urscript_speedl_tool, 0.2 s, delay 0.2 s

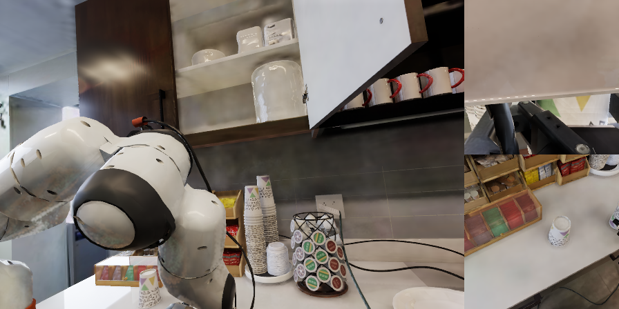R -146 413 809, 14 -2 99, -99 -1 14, 73. Camera 469, 1 -8 100, 100 10 0

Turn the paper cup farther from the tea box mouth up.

speedl(in_tool([0.002, 0.000, 0.001, 0.00, 0.00, 0.00]), a=5)
rq_move(47)
